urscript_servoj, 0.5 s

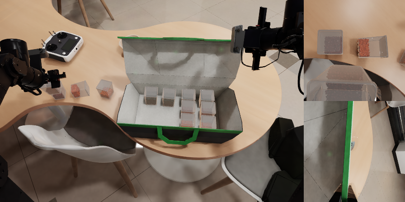R joints -3 109 113 -43 -30 -89, 533 -253 271, 68 44 -59, 67 -5 74, 5. L joints 11 102 92 -47 4 3, 457 393 161, 51 6 -86, 15 -99 2, 47. Camera 0 -1 704, 57 4 -82, 2 -100 -4
servoj([-0.0599, 1.8980, 1.9668, -0.7446, -0.5236, -1.5591]) # right
rq_move(241) # right
servoj([0.1901, 1.7778, 1.6115, -0.8172, 0.0674, 0.0491]) # left
rq_move(118) # left

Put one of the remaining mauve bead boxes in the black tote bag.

rq_move(255) # right
servoj([-0.1928, 1.6115, 1.4872, -0.7803, -0.1131, -0.1707]) # left
rq_move(154) # left
